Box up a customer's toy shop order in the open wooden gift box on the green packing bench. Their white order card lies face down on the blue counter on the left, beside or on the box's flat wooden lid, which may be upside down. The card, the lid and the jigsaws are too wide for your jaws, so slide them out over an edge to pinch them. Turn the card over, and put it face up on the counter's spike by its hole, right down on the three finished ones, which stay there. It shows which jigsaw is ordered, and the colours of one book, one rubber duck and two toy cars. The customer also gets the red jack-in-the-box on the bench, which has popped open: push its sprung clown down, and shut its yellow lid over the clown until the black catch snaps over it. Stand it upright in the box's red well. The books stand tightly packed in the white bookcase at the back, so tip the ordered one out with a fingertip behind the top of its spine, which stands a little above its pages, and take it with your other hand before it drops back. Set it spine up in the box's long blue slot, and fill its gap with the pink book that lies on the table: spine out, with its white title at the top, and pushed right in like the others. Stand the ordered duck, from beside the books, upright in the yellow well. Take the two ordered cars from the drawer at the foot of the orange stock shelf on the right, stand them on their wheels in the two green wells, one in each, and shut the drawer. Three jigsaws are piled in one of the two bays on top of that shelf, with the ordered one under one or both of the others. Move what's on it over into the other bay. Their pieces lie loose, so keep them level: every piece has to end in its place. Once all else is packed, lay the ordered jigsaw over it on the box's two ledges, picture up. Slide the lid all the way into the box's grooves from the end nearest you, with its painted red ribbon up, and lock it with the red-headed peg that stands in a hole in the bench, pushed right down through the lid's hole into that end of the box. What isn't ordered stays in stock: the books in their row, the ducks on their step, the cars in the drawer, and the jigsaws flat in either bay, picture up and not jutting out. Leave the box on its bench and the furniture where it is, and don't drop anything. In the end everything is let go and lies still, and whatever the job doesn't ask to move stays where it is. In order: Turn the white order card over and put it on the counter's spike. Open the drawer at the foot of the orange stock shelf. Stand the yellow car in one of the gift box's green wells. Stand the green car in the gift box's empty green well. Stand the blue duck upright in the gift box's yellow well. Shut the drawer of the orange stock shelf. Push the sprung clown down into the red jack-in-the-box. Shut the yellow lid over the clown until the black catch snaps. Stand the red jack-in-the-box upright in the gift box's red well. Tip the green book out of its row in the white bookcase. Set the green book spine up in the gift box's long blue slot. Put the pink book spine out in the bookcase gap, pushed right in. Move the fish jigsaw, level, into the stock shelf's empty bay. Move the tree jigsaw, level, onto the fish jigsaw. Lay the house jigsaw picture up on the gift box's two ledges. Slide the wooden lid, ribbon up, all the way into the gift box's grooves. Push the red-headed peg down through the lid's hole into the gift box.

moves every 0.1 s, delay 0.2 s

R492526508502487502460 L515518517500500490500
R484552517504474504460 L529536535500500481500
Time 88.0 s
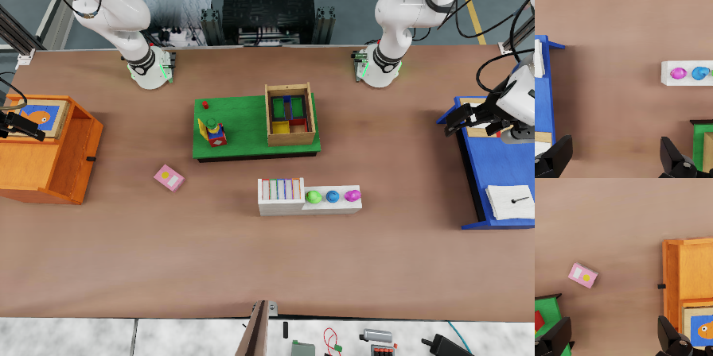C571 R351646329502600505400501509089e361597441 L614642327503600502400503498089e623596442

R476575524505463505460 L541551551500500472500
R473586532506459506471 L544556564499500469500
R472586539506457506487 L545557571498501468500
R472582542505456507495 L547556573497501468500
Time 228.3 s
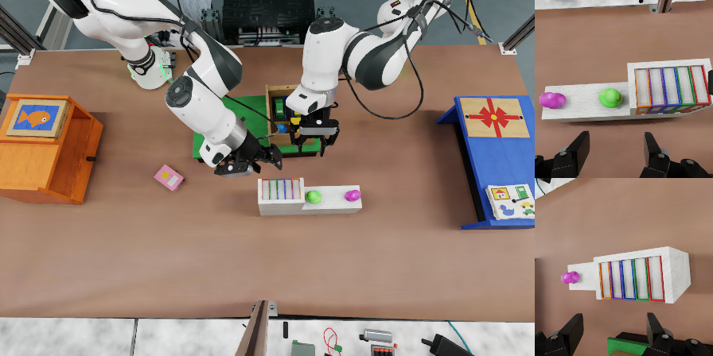C571 R500688321549586486414550502069e391614420 L530688334501590456400502502060e614597441

R514522492499497494500 L466511504480498502500
R510514492499498495500 L457516505475499503500
R507504492499499495500 L463517504482500503500
R506497492499499496500 L453522505476500503500
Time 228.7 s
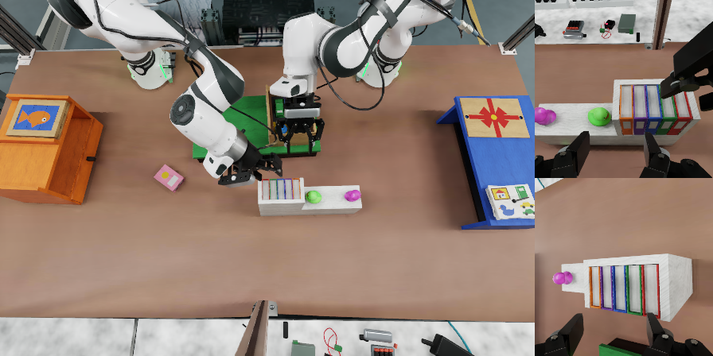C571 R501697320551585487414551499069e392617416 L522688335504574433400503498060e611597441

R505495493499499496500 L450533504473500503500
R505495493499499496500 L444545505470500503500
R504496493499499496500 L452563506480500504500
R503497494 L462576504491501504500
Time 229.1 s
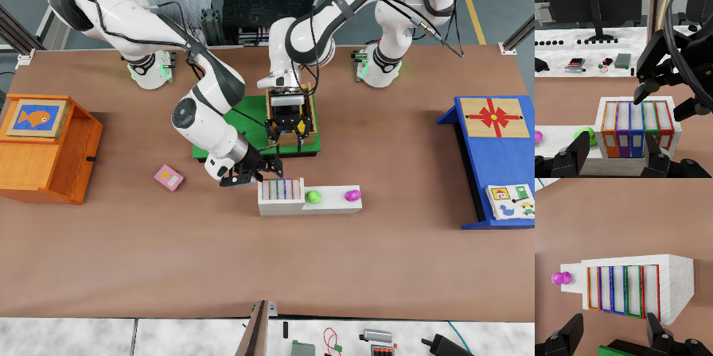C571 R502697319552584487415552498069e392618416 L513690336505551414400503496060e606601435

R502499495 L474560497498501504500
R503500497 L481538492500501504500
R503501498 L482518493500501505500
R503501499 L482507497499501505500
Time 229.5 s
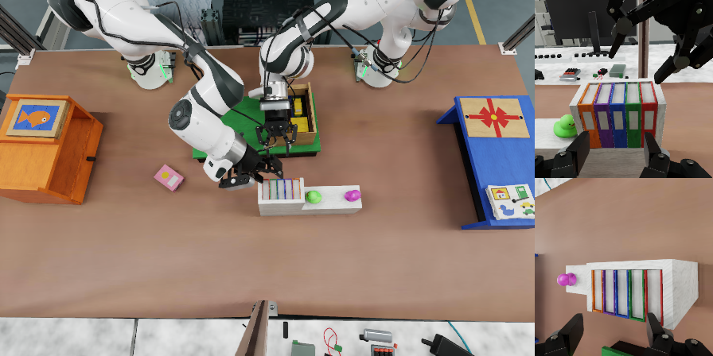C571 R502696318554583487416555497069e392618415 L507707339505541409400504496060e597609424

R502501499 L481505501499502505500
L482507503499502504500
L484510504500502503500
L488510503
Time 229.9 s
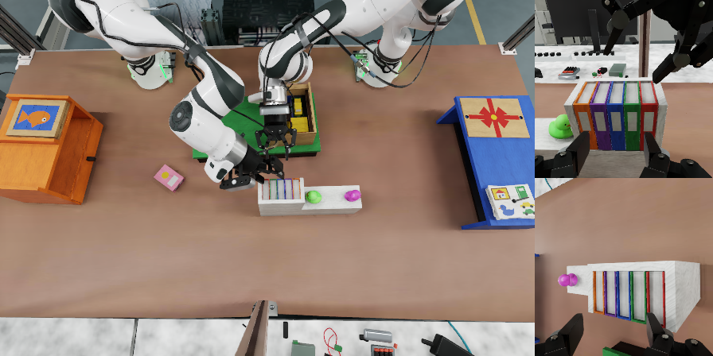C571 R503697318555583487417555497069e392619415 L505708337504540408400502496060e596611421

L494508501
L498504499
hold
L501498499
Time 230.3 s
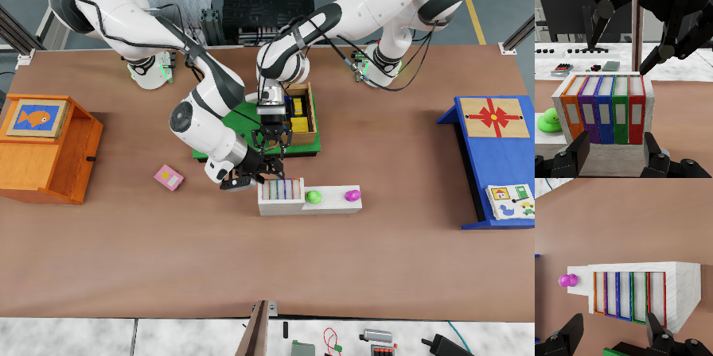C571 R503697317555582487417555497069e392619415 L502711338502541409400500498060e595613420

L502497500
L502497501
L502498501
L502498501
L502498501
L502498501
L502498500
L502498500
L502498500
L502498501
L502498501
L502499501
L502499501
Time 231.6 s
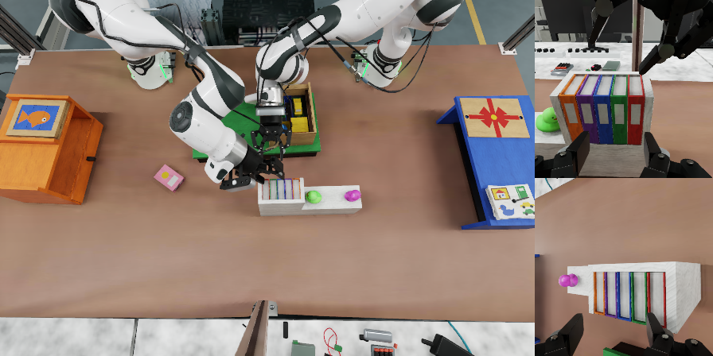C571 R503697317555582487417555497069e392619415 L502711338503540409400499497060e595614419

L503500501
L502501501
L502501501
hold
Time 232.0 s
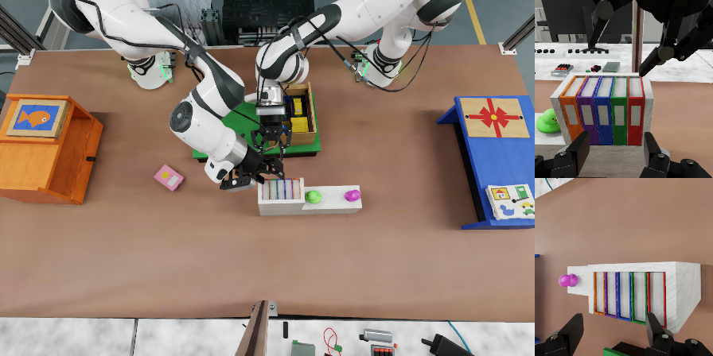C571 R503697317555582487417555497069e392619415 L502710338502540408400500497060e595613419

hold
hold
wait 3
R498506501500500501460 L500507486
R496511501500500501460 L500513473
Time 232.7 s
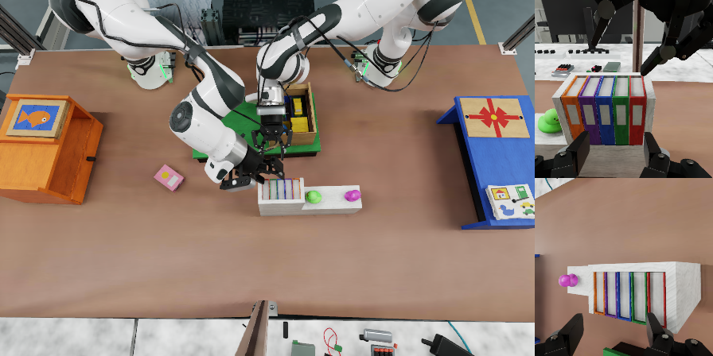C571 R503697317555582487417555497069e392619415 L502710338503540408400500497060e595613420

R496511501500500501460 L499513474
R496512500500501500460 L495517468
R498511499500501500465 L490519468
R499509499499501500476 L488521467
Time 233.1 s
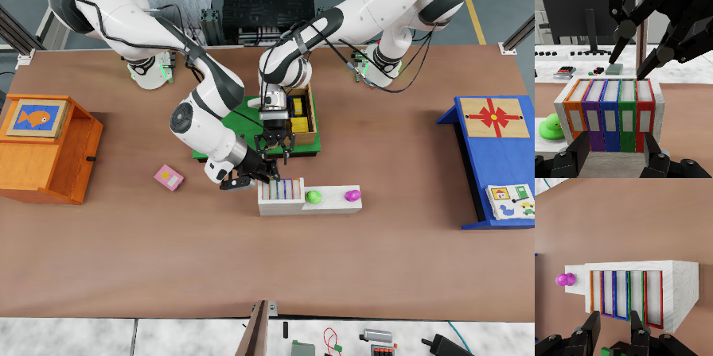C571 R502698318554583488416555497030e392619415 L505711333504539408400501497060e596614419

R501507498499501499491 L487520474
R502509498 L487517482
R502511498 L487513489
R502513498 L488509493
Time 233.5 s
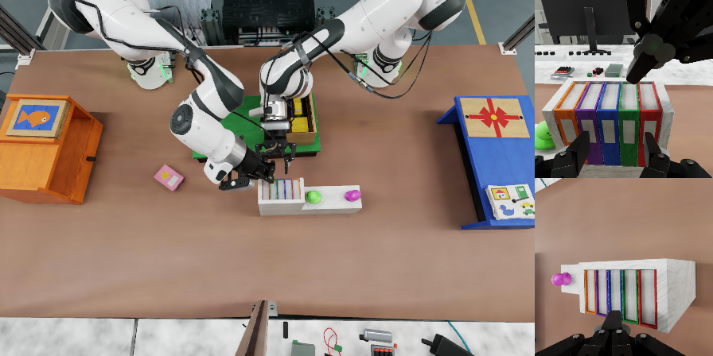C571 R501700318554583488416554498000e392619414 L506714326504539408400500496060e595616415

R503514497 L488507494
R503515497 L490507495
R504515497 L492507497
R504515497 L495505499
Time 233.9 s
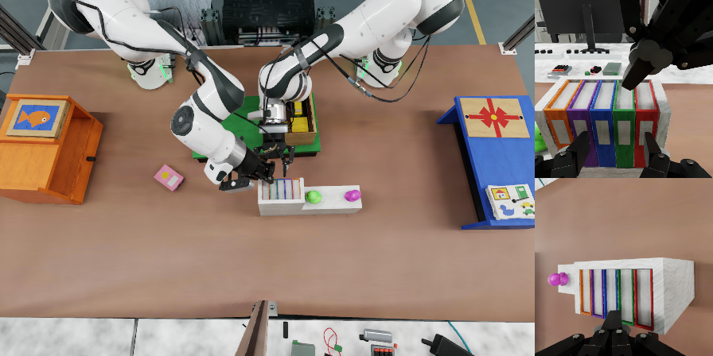C571 R501702318554583488416554498000e392619414 L504715325503540408400500497060e595618413

R504515497 L497502501
R504514497
R504514497 L501496501
R503511497 L502496501
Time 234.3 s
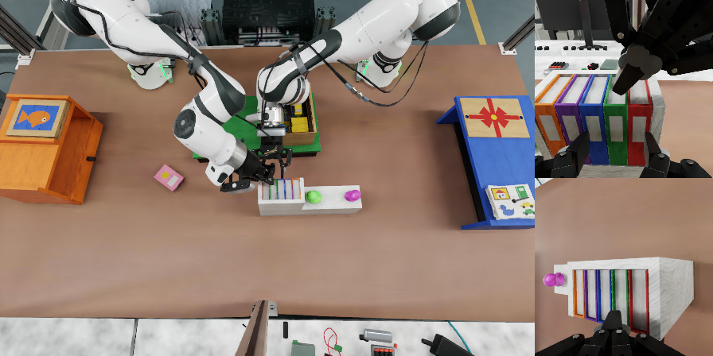C571 R501705318554583488416554498000e393620413 L502718324502541409400500497060e594621412

R503508497 L503497500
R503506497 L503497500
R503505497 L503497500
R503505497 L503497501
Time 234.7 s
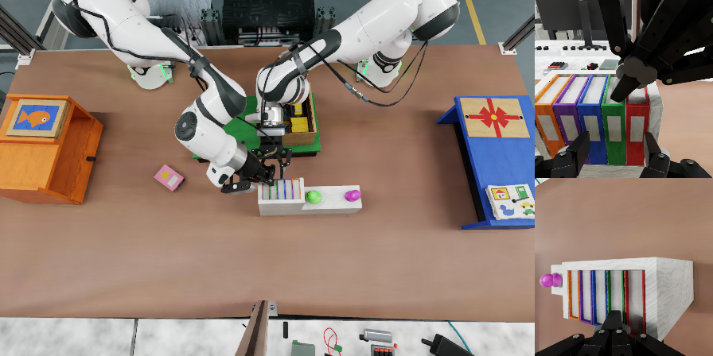C571 R501707318554583488416554498000e393621413 L502717324502541409400500497060e594621412

R503505498 L503497501
R502504499 L502497501
R500504500 L502498501
R499504500 L502498501
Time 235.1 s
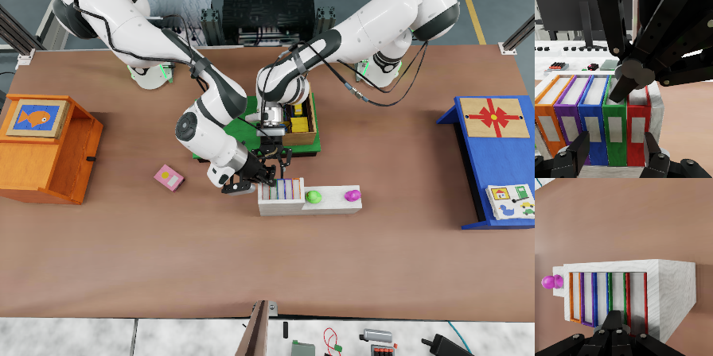C571 R502708318555583487417555498000e393621413 L502717324503541409400500497060e594621412

R499504500 L502499502
R499503500 L502500502
R499503500 L502501502
R499503500 L502501502
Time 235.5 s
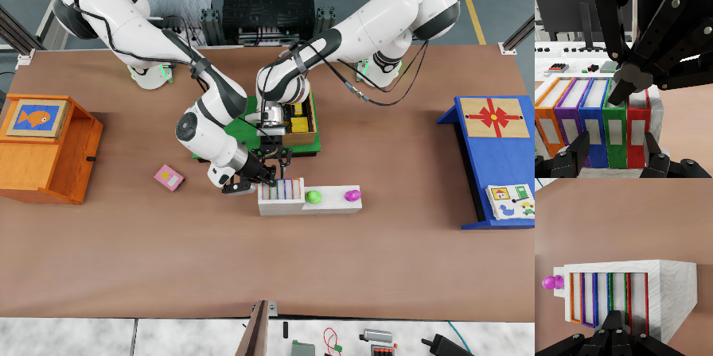C571 R502708318555582487417555498000e393622412 L502716324503540409400500497060e594620412

R499503500 L502501502
R499503500
R499503500
R498504507
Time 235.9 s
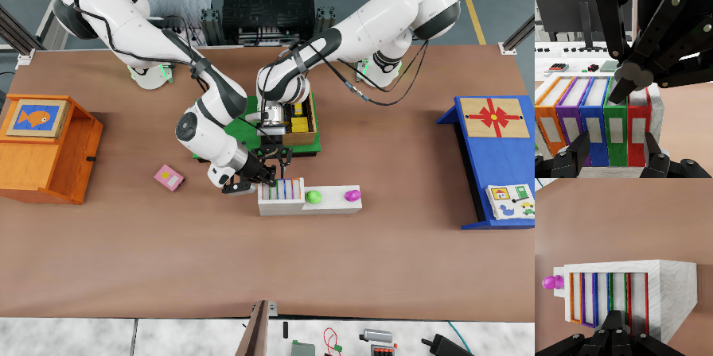C571 R502708318555582487417555498000e393622412 L502717324502540409400500497060e594620412

R498504514
R498504514
R496503518
R493503521
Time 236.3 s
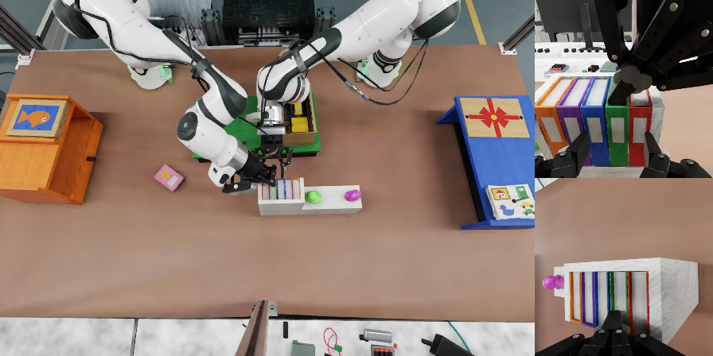C571 R503708318556582486417556498000e393621413 L502717324502540408400500498060e594620412

R492503524
R492503522501499503500
R491504522501499503500
R491504521502499503500
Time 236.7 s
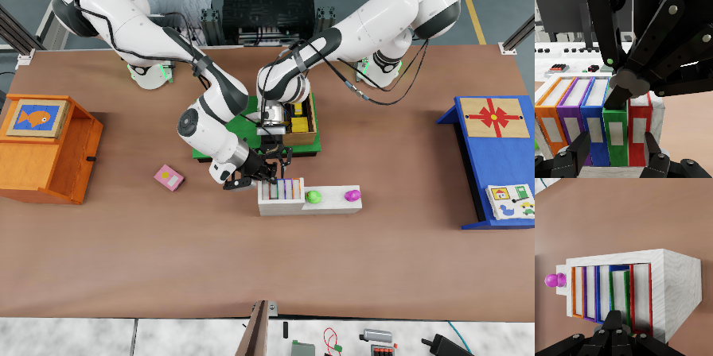C571 R504708320556581485418557498000e393620414 L502717324502540408400500498060e594620412

R492505521502499502500
R491505521502499502500
R491505520
R491506517502499503500
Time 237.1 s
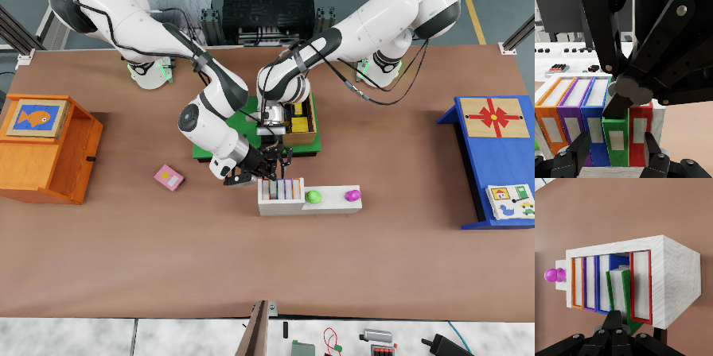C571 R504708323556581485418557497000e392619415 L503717324503540408400501497060e594620412

R491505514502499503500
R491505511502500503500
R491505510
R491505510
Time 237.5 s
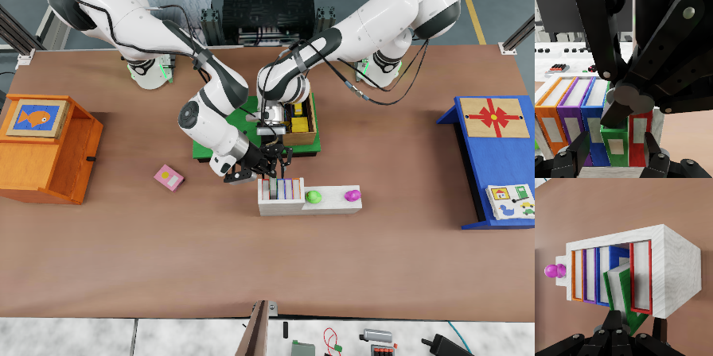C571 R504708325556581486418557497000e392617416 L503717324503540408400500497060e594620412

R491505510
R491505510
R491505509
R490505512
R489505515
R489505517
R489505515
R489505513
R489504509
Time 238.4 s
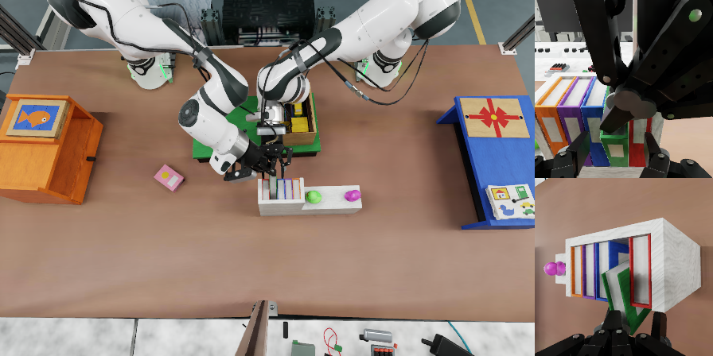C571 R503708327556582486417556497000e392617417 L503717324503540408400500497060e594620412

R489504507
R489504506
R489504506
R489504506
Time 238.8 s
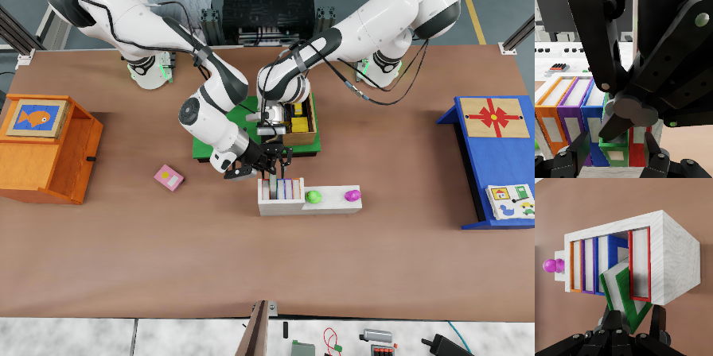C571 R503709328556582486417556497000e391616417 L503717324503540408400500497060e594620412

R489504506
R489504506 L500500500500500500460
R489504506 L499500500500500500460
R489504506 L499500500500500500460
R489504506 L499500500500500500460
R489504506 L499500500500500500472
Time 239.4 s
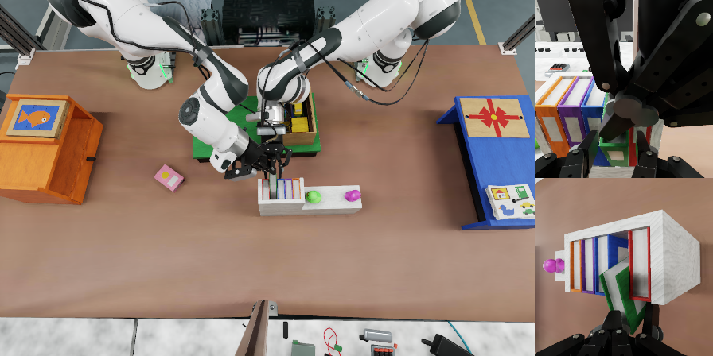C571 R503709328556582486417556497000e391616417 L503717324503540409400500497035e594620412

R489503505 L500500499500500500475
R489503505 L500500499500500500475
R489503505 L500500499500500500475
R489503505
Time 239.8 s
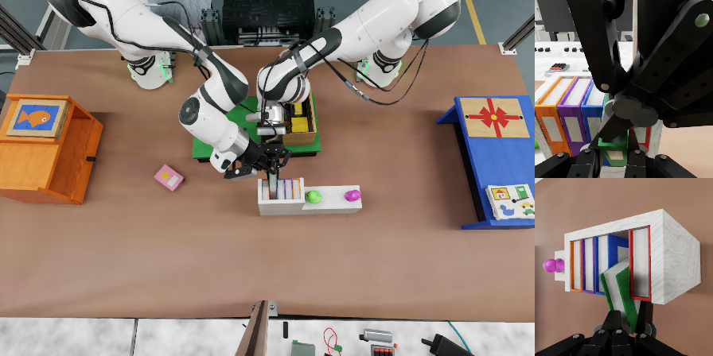C571 R503709329556582486417556497000e391616417 L503717324503540409400500497025e594620412

R489503505
R489503505
R489503505
R489503505
R489503505
R489503505
R489503505
R489503505
R489503505
R489503505
R489503505
R489493503500500501500
R490483500
R487481491
R484479482
R482481473
R481484467
R485488472
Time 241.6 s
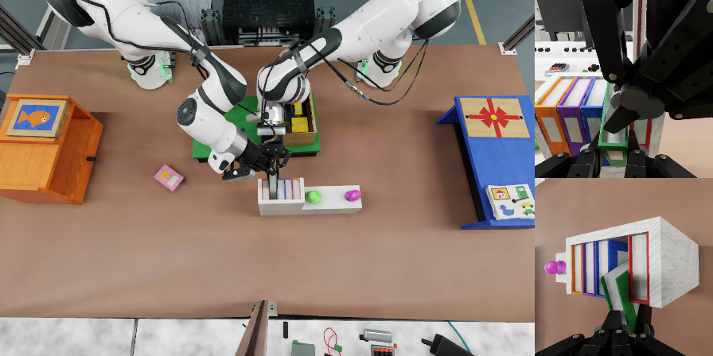C571 R502707327556581486418557497000e391616417 L503717324503540409400500497025e594620412

R489493473
R496495477501499502500
R499495479
R501493482
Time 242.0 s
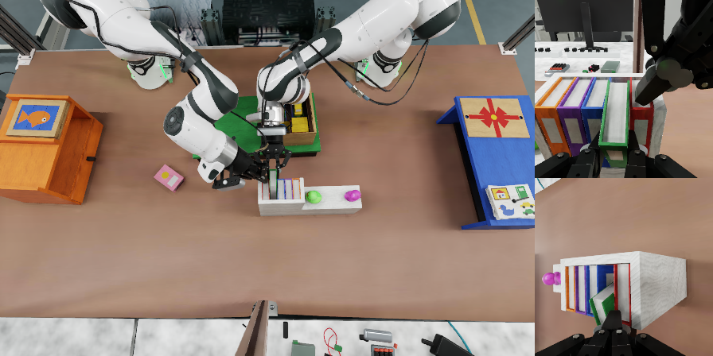C571 R496706319556582486417556498000e389617415 L503717324503540409400500497025e594620412

R502495486
R502498490
R501500493
R501501493
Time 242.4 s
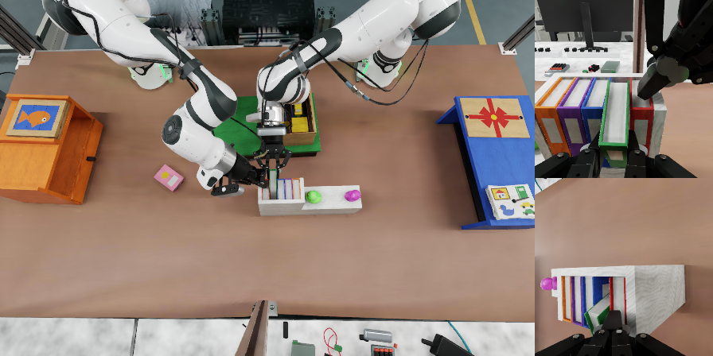C571 R496707316556582487418557499000e389619413 L503717324503540409400500497025e594620412

R501503494
R501505494
R501505494
R501505494
R501505494
R501505494
R501505494
R501505494
R501505494
R501505494
R501505494
R501505494 L499493513
R501505494 L499485526
R501505494 L499477537
R501505494 L499468543
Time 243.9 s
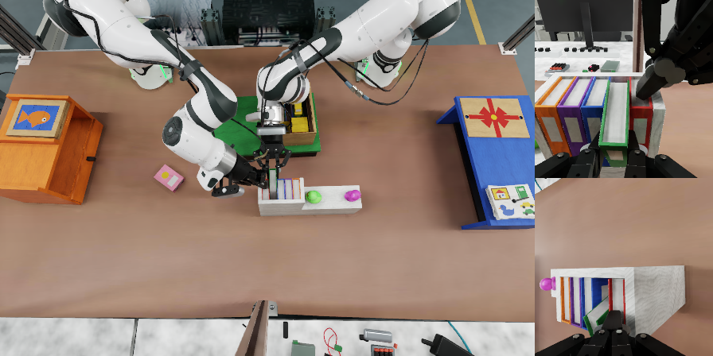C571 R496708316556582487418557498000e389620412 L502717326503541409400500497025e594619413

R501505494 L500459546499501500490
R500505494 L501454547501502501490
R500505495 L507446548514503502490
R499505495 L513440547526505504490
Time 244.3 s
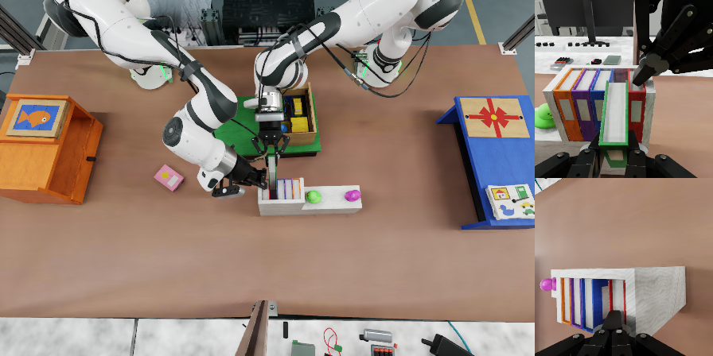C571 R496708315557582487418557498000e389620412 L501712339504544410400499496025e597613420

R499505496 L521441538532506504490
R499505496 L523449519523505504490
R499505496 L525460515520504503490
R499505496 L519476515516503502490
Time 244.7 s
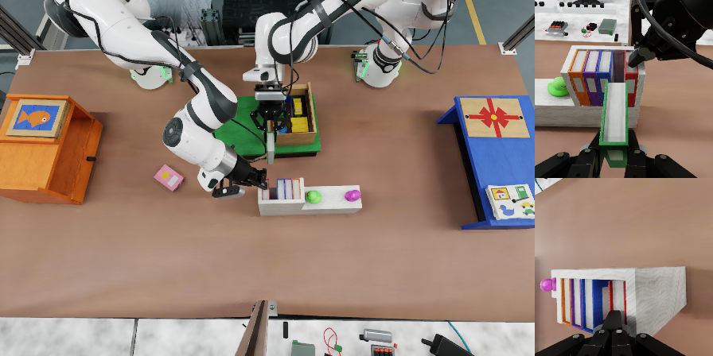C571 R496708315557582487418557498000e389620412 L501700353498569428400496499025e603602433

R499505496 L515483520520503502490
R499505496 L511484515517503503490
R499505496 L513483516520503503490
R499505496 L511482512516503504490
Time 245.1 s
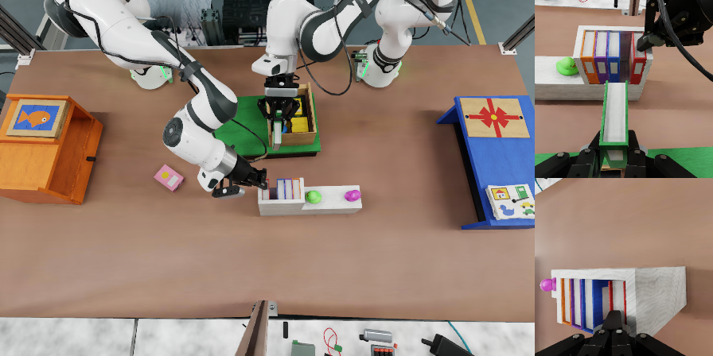C571 R496708315557582487418557498000e389620412 L506694360494585447400493500025e608596447

R499505496 L514483518523504504490
R499505496 L517484525530504505490
R499505496 L519484531537505505490
R499505496 L515482533540506506490
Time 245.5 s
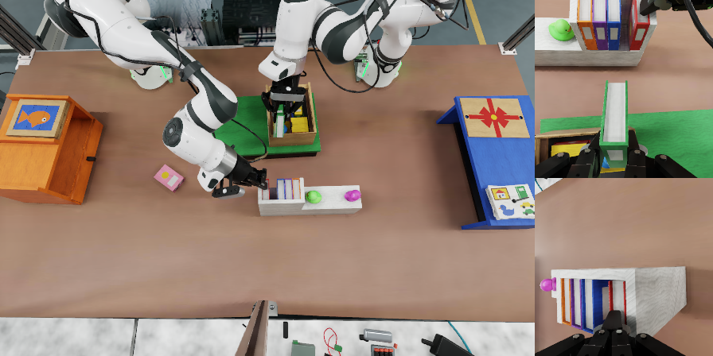C571 R496708315557582487418557498000e389620412 L509693368489596473401489501025e608595453

R499505496 L511483535542506508490
R499505496 L507486536544506509490
R499505496 L505495535547506510490
R499505496 L505503532548506511490
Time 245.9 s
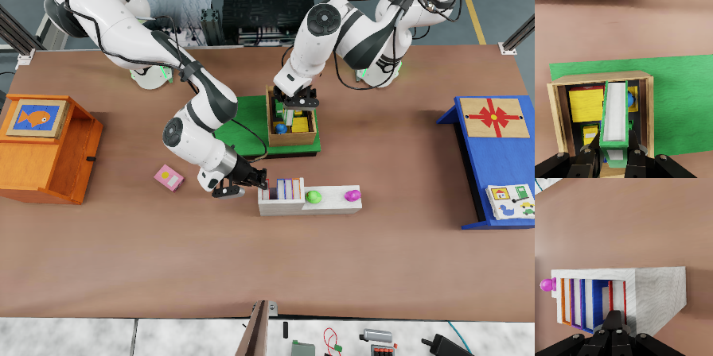C571 R496708315557582487418557498000e389620412 L517692382486598515401486499025e610595452

R499505496 L503514526545505511490
R499505496 L502522521542504511490
R499505496 L497525512529502509490
R499505496 L494524504518501507490
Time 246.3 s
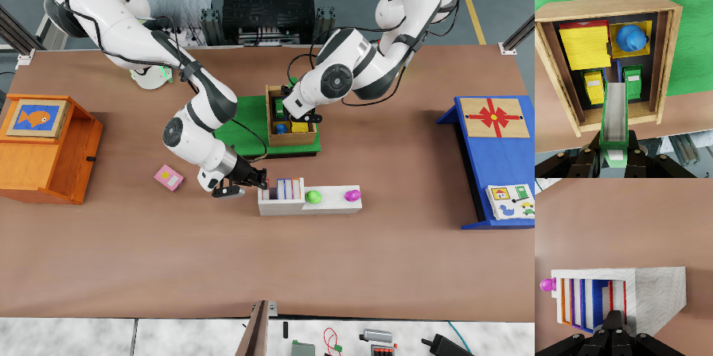C571 R496708315557582487418557498000e389620412 L521695395483580557402482496025e612599436

R499505496 L493511498508500505490
R499505496 L493500494502500503490
R499505496 L494493491
R499505496 L495491490498500502490
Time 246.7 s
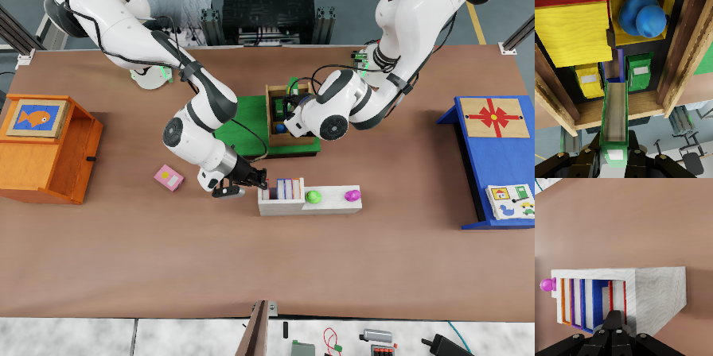C571 R496708315557582487418557498000e389620412 L522705399480565574403478493025e615606421

R499505496 L496492491
R499505496 L497493492
R499505496 L499494493
R499505496 L500496496
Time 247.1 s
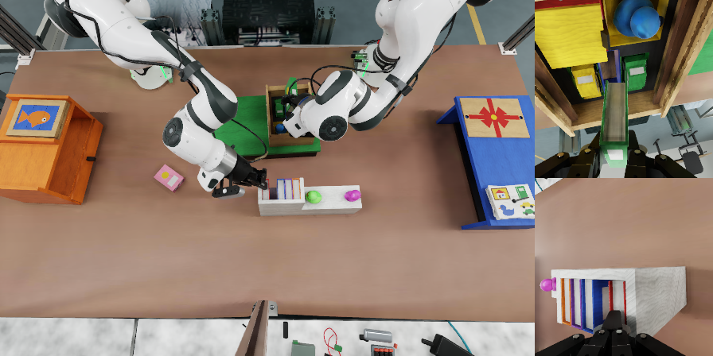C571 R496708315557582487418557498000e389620412 L520703398479566573403477493025e614607421

R499505496 L501498498
R499505496
R499505496
R499505496
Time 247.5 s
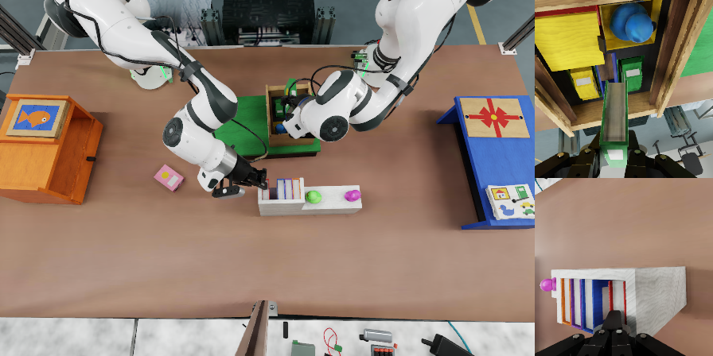C571 R496708315557582487418557498000e389620412 L520703396479566572403477493025e614607420

R499505496
R499505496
R499505496
R499505496 L501506503496498501490
R499505496 L501513506492497501490
R499505496 L501520509490496501490
R499505496 L504524512490495500490
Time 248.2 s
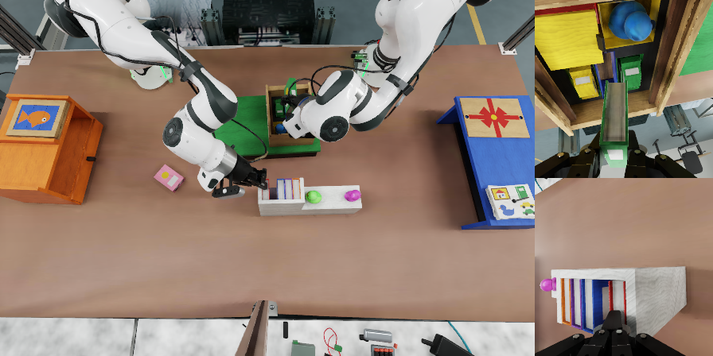C571 R496708315557582487418557498000e389620412 L520703396478566572403475493025e614606422

R499505496 L505520511492496500490
R499505496 L506519508501499500490
R499505496 L505518504508502500490
R499505496 L503517500512502501490
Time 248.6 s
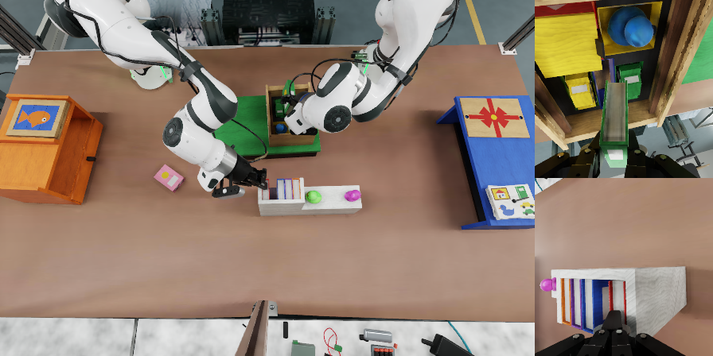C571 R496708315557582487418557498000e389620412 L520707399475570567404474492025e614603426

R499505496 L501518497513503502490
R499505496 L498517495513504502490
R499505496 L497517496512504501490
R499505496 L497517496511505500490
